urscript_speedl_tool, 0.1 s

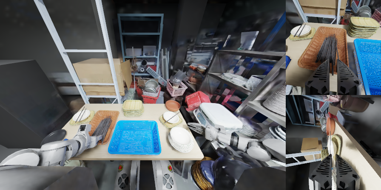R 399 589 430, -63 35 69, 23 94 -27, 14. L -331 588 327, -6 78 62, 99 -1 11, 29. Base. Camera 683, 0 55 84, 100 0 0

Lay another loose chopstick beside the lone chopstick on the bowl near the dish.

speedl(in_tool([0.000, 0.000, 0.000, 0.00, 0.00, 0.00]), a=5) # right
rq_move(220) # right
speedl(in_tool([0.013, -0.003, 0.104, 0.09, 0.03, -0.04]), a=5) # left
rq_move(220) # left
set_base([0.000, 0.000, 0.00])
